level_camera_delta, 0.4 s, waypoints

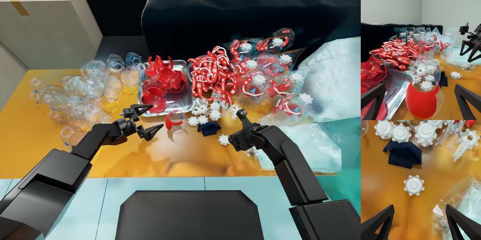R 227 605 265, -21 88 42, 89 0 45, 74. L -108 550 332, 88 0 47, 47 1 -88, 99. Base. Camera 714, -1 87 49, 100 1 0

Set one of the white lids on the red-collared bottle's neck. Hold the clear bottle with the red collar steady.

R500507501500500500501 L500506501500500500500 B500500500
